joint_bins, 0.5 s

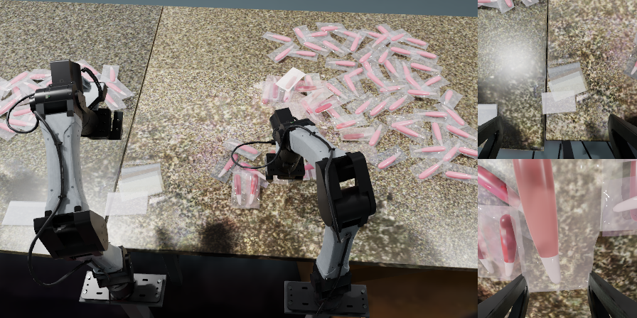R joints 20 99 70 -53 -4 14, 313 -137 74, 9 12 -99, 10 -99 -11, 55. L joints 14 78 98 -84 5 11, 278 312 305, 46 1 -89, 2 -100 0, 98. Camera -357 -56 1102, 58 3 -81, 5 -100 0

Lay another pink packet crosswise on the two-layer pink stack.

127 128 128 128 128 127 128 128 128 128 128 128 128 255
